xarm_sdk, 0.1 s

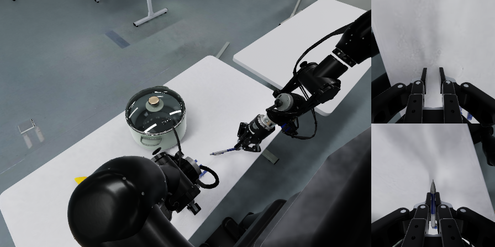R 299 -163 50, 17 35 -92, -90 44 0, 8. L 285 128 34, 0 0 -100, 100 2 0, 22. Camera 166 219 725, 43 -36 -83, -64 -77 0
right.set_servo_cartesian([298.9, -163.2, 50.1, 179.7, 23.2, -116.4])
right.set_gripper_position(80)
left.set_servo_cartesian([284.7, 127.5, 34.2, -179.9, 0.2, 90.9])
left.set_gripper_position(210)

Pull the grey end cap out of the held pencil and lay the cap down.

right.set_servo_cartesian([294.6, -105.9, 50.4, 180.0, 22.7, -103.7])
right.set_gripper_position(0)
left.set_servo_cartesian([282.9, 128.6, 22.3, -180.1, 0.0, 91.0])
left.set_gripper_position(215)
